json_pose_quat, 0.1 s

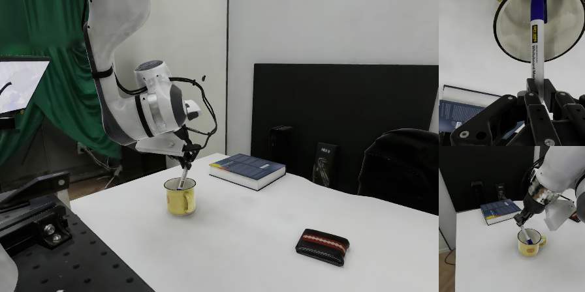R 573 388 132, 43 18 -88, -39 92 -1, 15. Camera 46 -265 441, 69 67 -28, 69 -72 0
{"arm": {"position": [0.573, 0.388, 0.132], "rotation": [0.238, -0.195, 0.950, 0.045], "gripper": 0.015}}

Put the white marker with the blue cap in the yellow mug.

{"arm": {"position": [0.572, 0.387, 0.122], "rotation": [0.245, -0.192, 0.949, 0.049], "gripper": 0.000}}
